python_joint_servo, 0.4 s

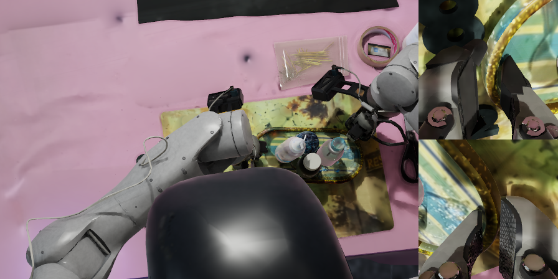R joints -39 -34 31 -81 -12 -21 81, 361 -314 43, -19 24 -95, 62 -72 -31, 10. L joints 45 -89 -28 -78 32 57 -68, 348 -99 48, 4 -28 -96, 1 -96 28, 8. Camera 103 21 1303, 22 -3 -97, -14 -99 0
right.servo_j([-0.686, -0.600, 0.543, -1.414, -0.204, -0.368, 1.416])
right.gripper.move(0.010)
left.servo_j([0.793, -1.556, -0.490, -1.360, 0.565, 0.996, -1.179])
left.gripper.move(0.008)

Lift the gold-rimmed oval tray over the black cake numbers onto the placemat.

right.servo_j([-0.625, -0.596, 0.484, -1.213, -0.203, -0.599, 1.383])
right.gripper.move(0.000)
left.servo_j([0.901, -1.799, -0.608, -1.165, 0.749, 0.993, -1.134])
left.gripper.move(0.000)
